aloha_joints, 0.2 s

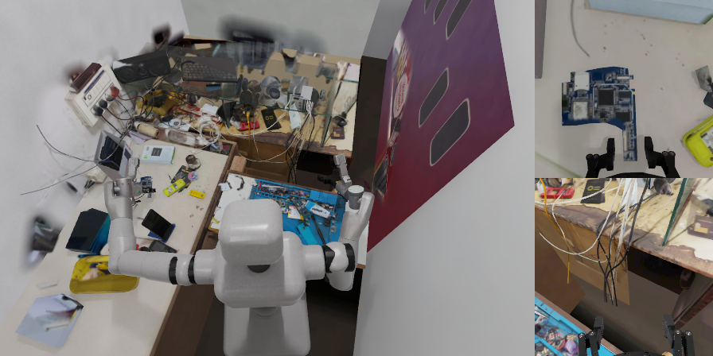R joints -4 13 23 -115 -12 55 50, 459 -332 134, 78 23 -59, 25 -97 -4, 70. L joints -26 62 22 -64 -49 61 -17, 480 555 30, 40 2 -91, 6 -100 0, 37. Camera -193 -19 1330, 48 -2 -88, -6 -100 -1
[-0.460, 1.073, 0.386, -1.123, -0.864, 1.061, -0.292, 0.52, -0.071, 0.229, 0.396, -2.001, -0.213, 0.957, 0.880, 1.00]

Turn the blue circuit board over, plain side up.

[-0.462, 1.071, 0.396, -1.114, -0.864, 1.051, -0.289, 0.52, -0.071, 0.229, 0.396, -2.001, -0.213, 0.957, 0.880, 1.00]
